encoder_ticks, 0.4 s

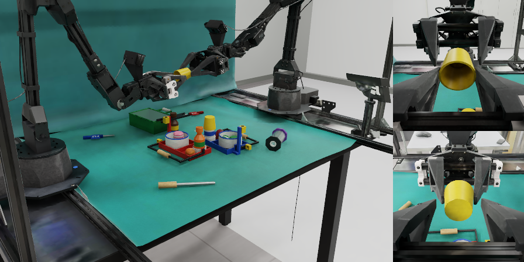R joints 0 -5 43 -1 -27 1, 2 5 243, 0 98 -19, 100 0 0, 53. L joints 0 4 59 0 -74 0, 2 48 228, 1 -98 19, -100 -1 0, 38. Camera -876 703 463, 72 -60 -35, -64 -77 0
2043,1987,2534,2042,1745,2057,53,2047,2096,2715,2044,1205,2047,38

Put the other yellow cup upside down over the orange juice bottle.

2043,2002,2525,2043,1748,2056,54,2047,2096,2715,2044,1205,2047,27
